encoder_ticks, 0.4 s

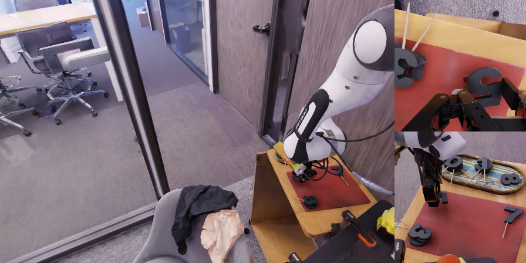R joints -17 39 -2 -132 1 171 80, 459 -159 33, -1 0 -100, 99 -16 -1, 44. Camera 64 439 839, 71 -31 -64, -47 -88 -10
1856,2493,2022,545,2056,3999,2953,44

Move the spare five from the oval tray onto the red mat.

1860,2529,2024,571,2060,4010,2961,4
